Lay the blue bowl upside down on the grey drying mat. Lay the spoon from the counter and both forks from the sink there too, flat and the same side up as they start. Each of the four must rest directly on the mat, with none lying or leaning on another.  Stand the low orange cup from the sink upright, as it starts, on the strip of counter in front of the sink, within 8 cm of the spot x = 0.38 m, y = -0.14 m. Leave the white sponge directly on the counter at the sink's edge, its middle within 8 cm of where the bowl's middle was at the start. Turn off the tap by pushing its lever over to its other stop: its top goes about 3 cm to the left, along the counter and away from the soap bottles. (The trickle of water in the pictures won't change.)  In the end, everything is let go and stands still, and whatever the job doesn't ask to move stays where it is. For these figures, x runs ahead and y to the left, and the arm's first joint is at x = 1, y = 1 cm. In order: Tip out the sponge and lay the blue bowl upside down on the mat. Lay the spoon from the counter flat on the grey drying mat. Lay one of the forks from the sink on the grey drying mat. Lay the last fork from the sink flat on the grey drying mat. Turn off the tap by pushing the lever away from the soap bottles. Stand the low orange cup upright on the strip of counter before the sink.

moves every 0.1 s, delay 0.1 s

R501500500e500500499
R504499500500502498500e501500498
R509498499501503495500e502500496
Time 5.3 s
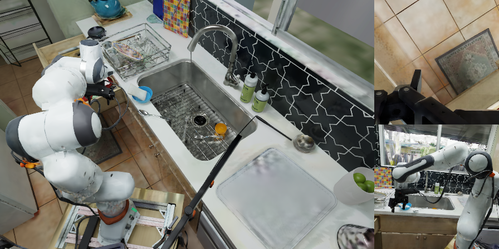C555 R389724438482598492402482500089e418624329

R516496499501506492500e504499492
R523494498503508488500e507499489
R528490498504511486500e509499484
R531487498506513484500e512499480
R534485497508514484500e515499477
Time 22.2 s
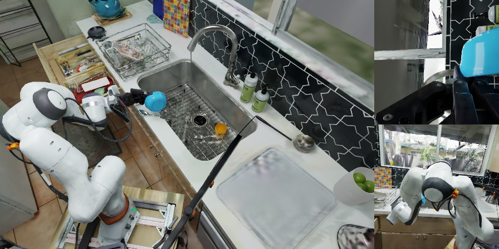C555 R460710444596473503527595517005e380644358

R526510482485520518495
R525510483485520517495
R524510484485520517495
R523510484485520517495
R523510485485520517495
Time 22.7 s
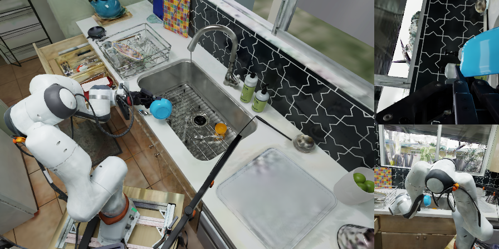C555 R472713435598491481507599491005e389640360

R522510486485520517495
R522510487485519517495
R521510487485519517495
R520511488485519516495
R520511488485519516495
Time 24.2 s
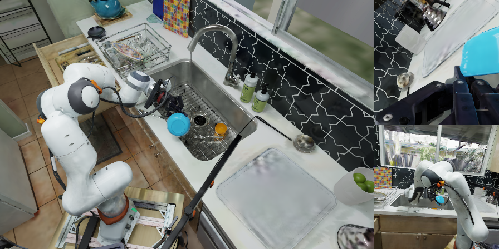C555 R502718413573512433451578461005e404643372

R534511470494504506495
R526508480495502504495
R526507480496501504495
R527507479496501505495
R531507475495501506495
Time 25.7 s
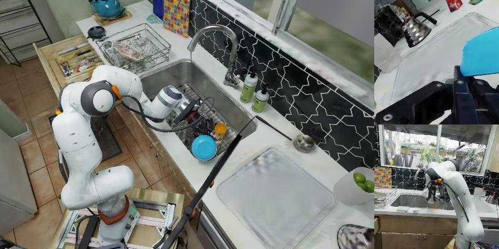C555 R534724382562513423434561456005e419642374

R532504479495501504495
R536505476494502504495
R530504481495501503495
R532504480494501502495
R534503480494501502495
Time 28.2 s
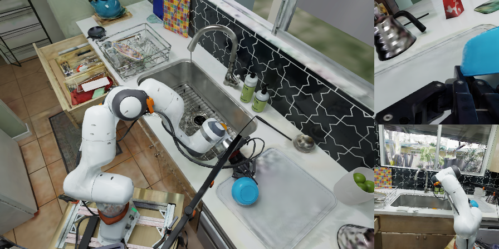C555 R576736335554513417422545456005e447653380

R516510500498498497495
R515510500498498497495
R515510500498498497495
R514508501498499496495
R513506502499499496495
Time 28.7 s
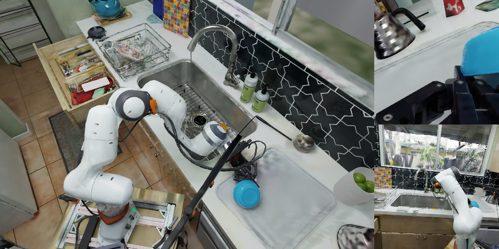C555 R578739333554513417422545456005e449656381

R512504504499499497495
R511504505499498497495
R510503505499499497495
R510503504499499497495
R509503503
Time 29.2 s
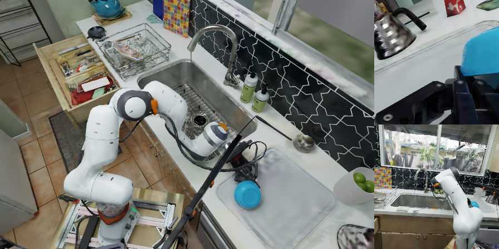C555 R579739333555512417423546456005e450657382

R506503502
R503503501
R500503500
R499502500
R498502499
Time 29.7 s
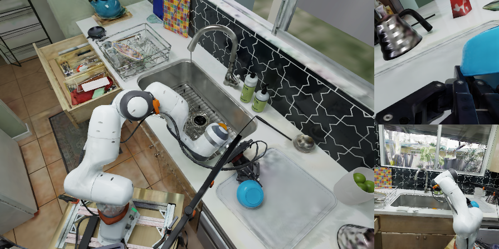C555 R581740334556509418425546453005e451660384

R497501499
R497502499
R497502499501500501517
R497502500501500501517
R497502500501500501517
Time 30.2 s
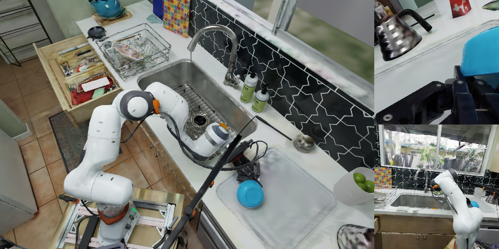C555 R581740334556510418424547454010e451660384

R497499498499500501507
R497497498
R498497499
R499496500
R499496500
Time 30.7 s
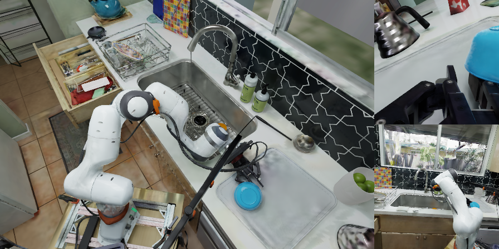C555 R581741334556511418424547455022e451660383

R499496501
R499496501
R499496501
R497497503499500503500
R495498506499499506500
R491500512499499511500
R488503516499498515500
R486507518500497520500
R485510518501497523500
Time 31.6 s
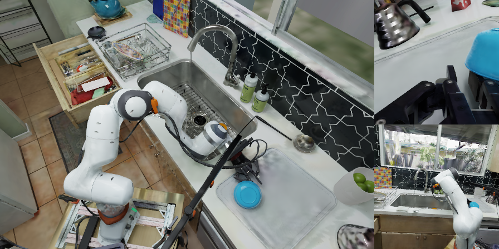C555 R580741337557515419421538452022e449657382

R485512516502497525500
R485513515502496527500
R485514514503496526500
R486515515504497525500
R483513520504498519500
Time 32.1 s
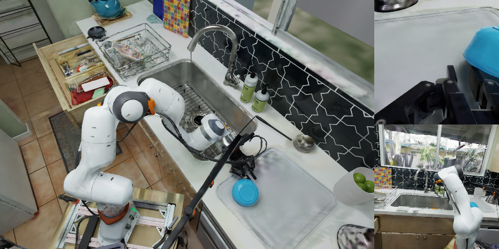C555 R574744344555531422417511445022e448649375

R481511525504499513500
R483505521503500507500
R484500515501502504500
R482491514501502503500
R479485517501502503500
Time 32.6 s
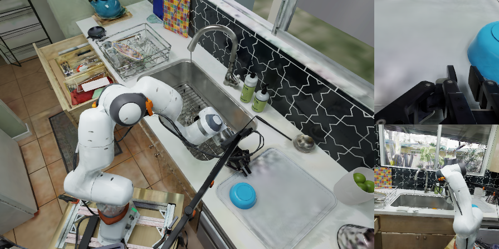C555 R570744351554537425418504443022e446644371

R472483523501501503506
R465484527502500504506
R465488524502500504505
R461494524503498505500
R459498524503498506500
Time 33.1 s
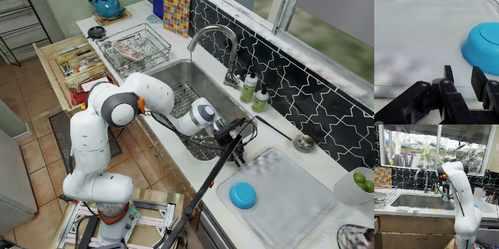C555 R563737360556538426419504441028e441639367

R456500525503497506500
R465500518502498505500
R465500518502497504506
R464500519503497504506
R460499523503496504505
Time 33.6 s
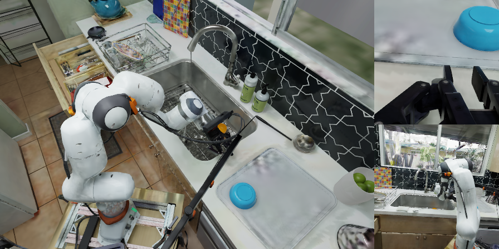C555 R549737370558544431423501436035e435634360

R467498519502497503500
R465498520502497503500
R464498520503497503500
R461499523503496503500
R467499518503498502500
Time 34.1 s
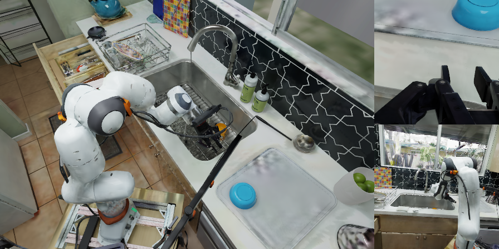C555 R538736379561547436428499431035e432630354

R466499518503498502507
R464499519503498502507
R460500522503498503506
R466500518503499502500
R464500519503499503500
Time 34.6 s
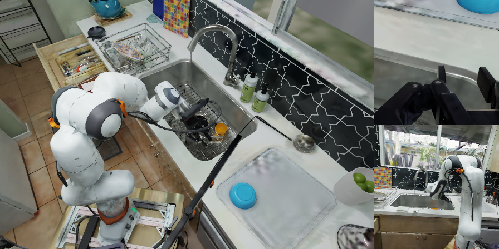C555 R525735389564551443435498424042e430628348

R463500519503499503500
R459501522503499503500
R466501517503500503500
R465501518503499503507
R464501519503499503507
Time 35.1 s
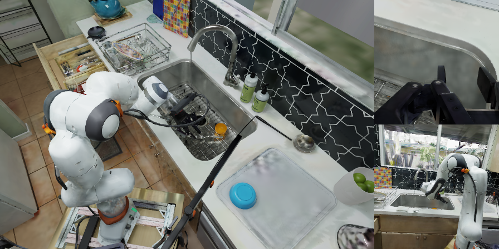C555 R513735398566555449440498420043e428627345

R460500522503499503505
R466500517502500502500
R466500518502499502500
R465501520502499503500
R461501523503499503500
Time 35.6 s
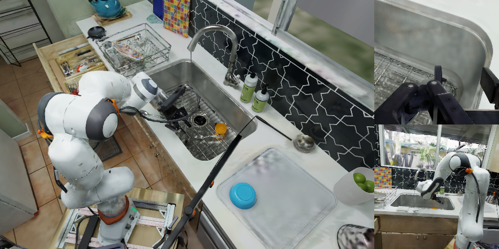C555 R501735406567558455445498416048e426626343

R468500519502500503500
R467499521502500502507
R466499523502499503507
R462499526502499503506
R468499521
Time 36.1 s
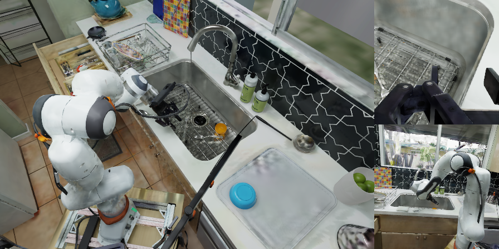C555 R490735414568562460451499413056e425626343

R468499522501499502500
R467500524501499503500
R463501527501498503500
R469501523
R469505525500499503500
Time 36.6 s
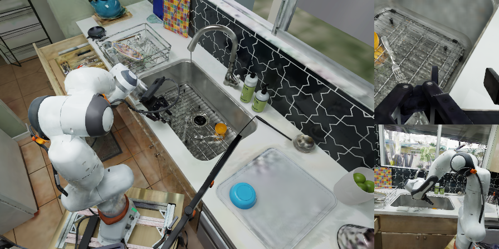C555 R477734423568566467456500410055e422626344

R469509527500498503500
R467512529500498503500
R473513526499498502500
R477517526499498502500
R481519524499499503500
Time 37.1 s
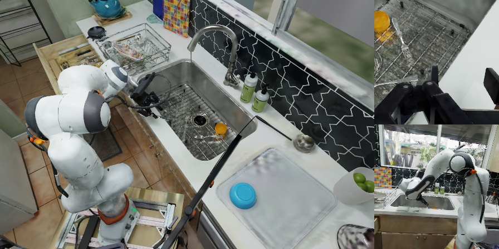C555 R465734431568568472461501408055e419627346

R484521523500499503500
R485520522
R487519520500500502500
R488517518500500502500
R489517517
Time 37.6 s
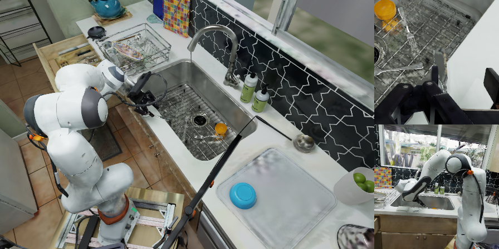C555 R461737435568569474464501407055e417628349

R490516515500500503500
R490516515
R490516515
R492515513
R494514511
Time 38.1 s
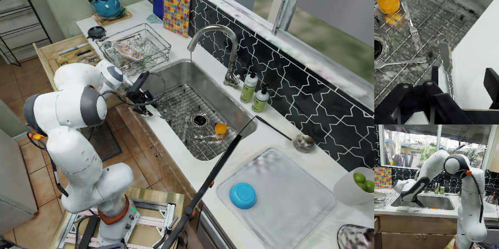C555 R459738437567570476465501406055e415629351

R495514510
R496513509
R496513509
R496512509
R498511508
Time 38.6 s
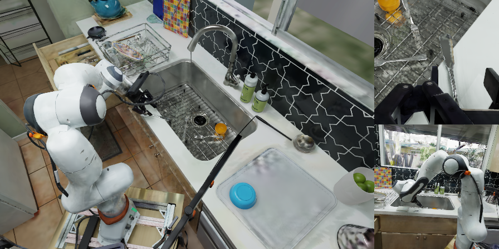C555 R457740439566571475465501406055e414629353

R500508505
R501505503
R502501501
R502499500
R502498499
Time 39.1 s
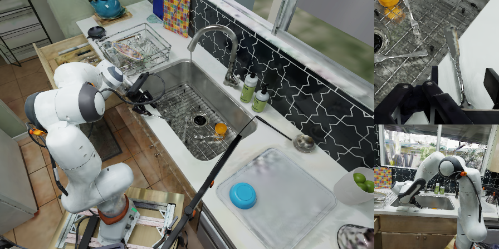C555 R457742440566570474464500407055e413631356

R501498498
R500499498
R499499498
R498499498
R498499498
R498499498
R498499498
R499499497
R499500497
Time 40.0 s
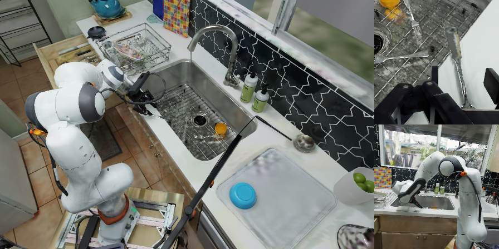C555 R458741441566571474464500407055e413631356

R499500497
R499501498
hold
hold
hold
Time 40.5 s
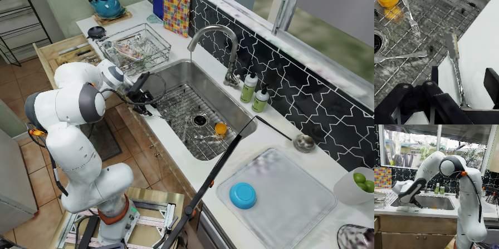C555 R457742440566571474464500407055e413631355

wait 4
R501503500500498500493
R501506500500496500493
R502507500500495499494
R503507500500494499490
R505507501500493498490
R505506501500493498492
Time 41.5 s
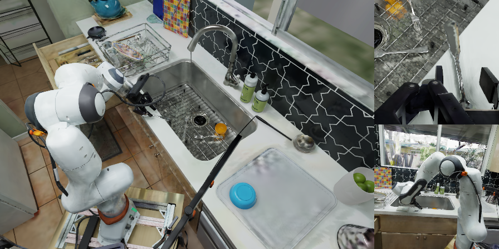C555 R457744440566572477467500406042e413631355

R505506501500493498500
R505506501500493499500
R504505501500493499500
R504505500500494498500
R505505500500496498500
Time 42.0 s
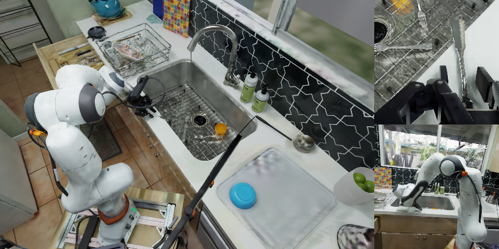C555 R457748440567572481473500404038e413631355

R505504500500497498500
R505504501
R500500500500500500500
hold
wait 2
R500500500500500500462
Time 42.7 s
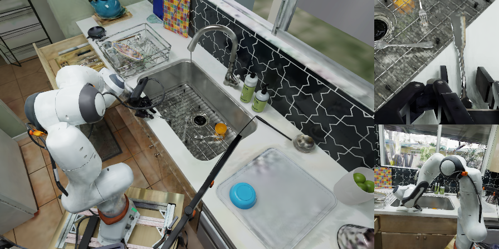C555 R457749440567572482475499403038e413630355

R500500500500500500462
R500500500500500500464
R500501499500500500475
R500501499500500500484
R500501499500500500494
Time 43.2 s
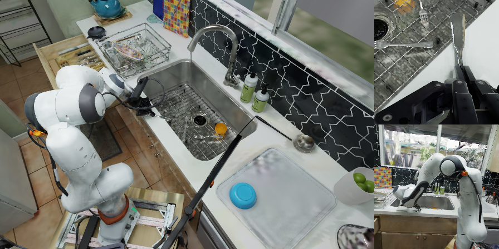C555 R457749440567572483475500403006e413630355

R500501499500500500495
R500501499500500500495
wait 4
R500491499
R500481499
R500461500
R501442500
R502447499
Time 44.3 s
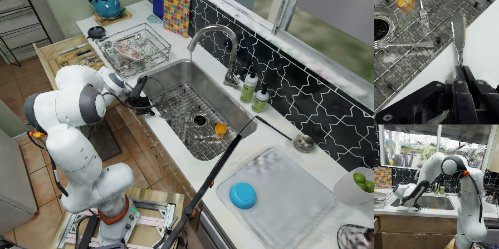C555 R456744440567573483475500403006e415629352

R503460500
R504476500
R505486500497500497495
R505490500497501497495
R505491500497501497495
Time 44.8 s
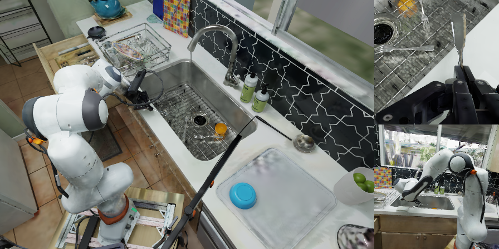C555 R456737439566574484476500403005e418627346

R505491502498500497495
R504493504
R503495504
R503498504
R502500503
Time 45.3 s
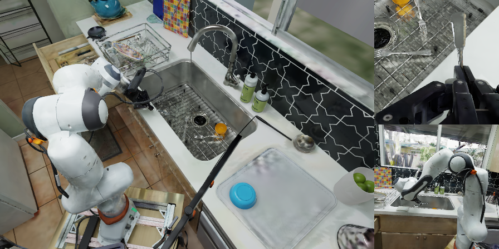C555 R456734439567572482475499403005e418627346

R502501502
hold
hold
hold
hold
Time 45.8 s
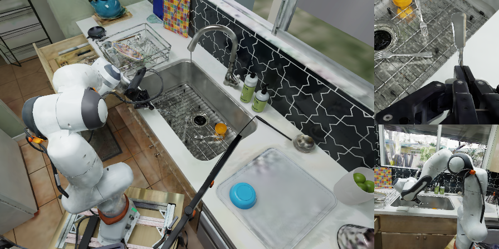C555 R457734440568571482476499403005e417627347

hold
R504500497501502500495
R510500493501504500495
R522501485500507500495
R532502478500510500495
R528503480500509500495
R530504476501510501495
R531505474501511501495
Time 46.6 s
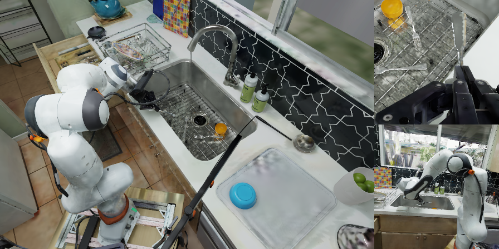C555 R467734435567570476467498406005e419627347

R535505470501513501495
R526504475501510501495
R526504474502511501495
R527505473502511501495
R532505470502513500495
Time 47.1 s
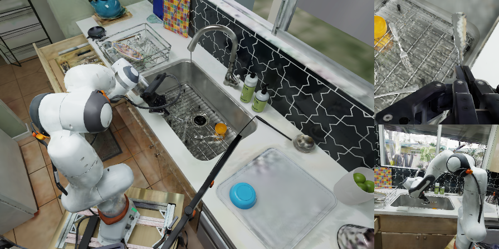C555 R479735429564570468457498410005e421627347

R524505475502511501495
R526505474502511501495
R527505474501512500495
R531506471501513500495
R524507477501511500495
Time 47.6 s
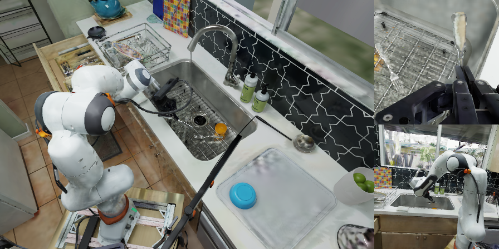C555 R492735419559569459445498417005e424627347

R526507477502512501495
R527507477502512501495
R532508476502514501495
R524507482502511501495
R526508484502512501495
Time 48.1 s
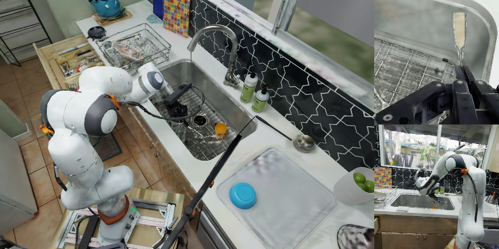C555 R503735410555568452435498424005e426628348

R528509484503512501495
R533510481503513501495
R527509486503510502495
R529510486503510502495
R530510486503510502495
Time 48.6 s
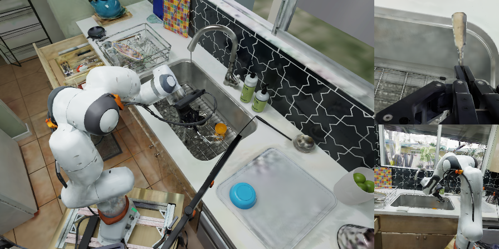C555 R515735402549567444426499433005e427629352

R535510484502512502495
R529510488502509502495
R531510488502510502495
R533511487503510502495
R538511484503511502495
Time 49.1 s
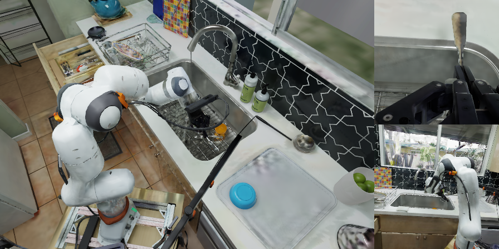C555 R526736394541567438418499443005e429632357

R531510488503509501495
R533510487503509501495
R535511486503510501495
R539511484503511501495
R533511488503509501495
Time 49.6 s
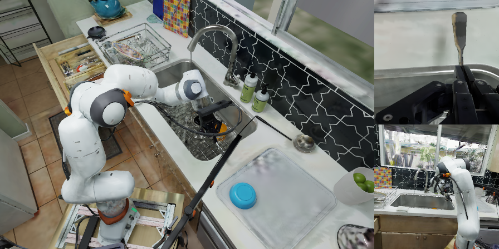C555 R538736387533567433411499454005e433636364

R535511487502509501495
R536511486502510501495
R540511483502512501495
R532511487502510501495
R533511485502510501495
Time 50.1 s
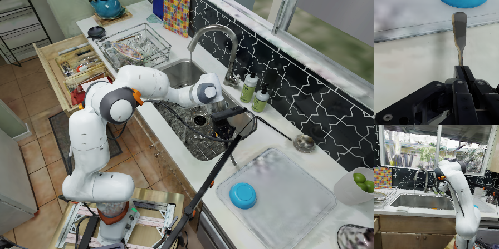C555 R552737379525566430406500467005e440643371

R533511484502511501495
R536511482502512502495
R528510486501510502495
R529511483501509502495
R529512481502509502495
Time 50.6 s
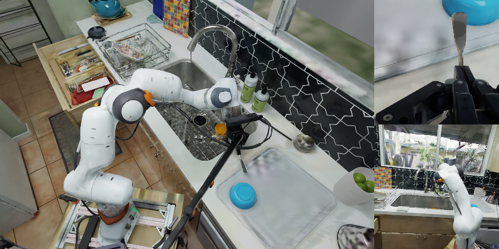C555 R564737371518566427403501477005e449650376

R532512476502509502495
R525511482503507503495
R525512478503506503495
R524512475503504503495
R526513470503504502495
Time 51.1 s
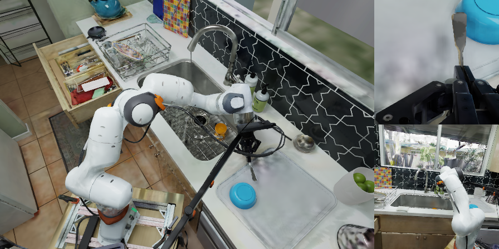C555 R573738363514565425401501483005e456655376

R520513478503503502495
R522516476504502502495
R523518475505501502495
R525520473505501501495
R523519477505500501495
